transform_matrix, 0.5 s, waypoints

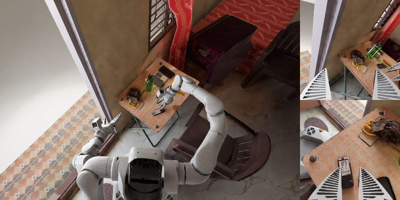R 556 -60 74, -9 37 -92, 96 29 2, 47. L 381 260 189, 85 -12 -51, 12 -90 41, 119. Camera -123 -3 1322, 50 1 -86, 7 -100 3
right matrix: -0.276 0.957 -0.089 0.556 0.881 0.289 0.373 -0.060 0.383 0.025 -0.923 0.074; gripper: 0.047
left matrix: 0.511 0.118 0.851 0.381 0.412 -0.903 -0.122 0.260 0.755 0.413 -0.510 0.189; gripper: 0.119

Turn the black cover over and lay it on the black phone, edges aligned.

right matrix: 0.046 0.994 0.096 0.587 0.890 -0.085 0.448 -0.074 0.453 0.065 -0.889 0.068; gripper: 0.068
left matrix: 0.711 0.121 0.693 0.425 0.527 -0.744 -0.411 0.202 0.466 0.657 -0.592 0.195; gripper: 0.106
